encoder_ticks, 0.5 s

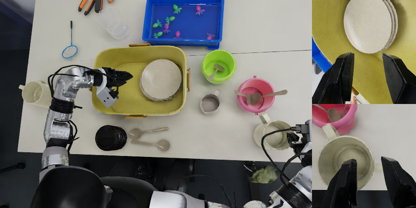R joints 16 -83 -34 38 35 36 64, 172 -473 171, 54 5 -84, 3 -100 -4, 33. L joints -68 34 -27 32 25 -51 -72, 349 32 176, 16 -60 -79, -29 73 -62, 33. Camera 149 -200 874, 16 18 -97, 1 -98 -18
2233,1107,1660,2486,2444,2458,2780,33,1270,2437,1746,2410,2332,1470,1231,33

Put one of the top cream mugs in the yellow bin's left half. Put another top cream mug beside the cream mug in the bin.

2238,1116,1656,2481,2430,2436,2763,34,1351,2572,1813,2409,2074,1482,1163,32
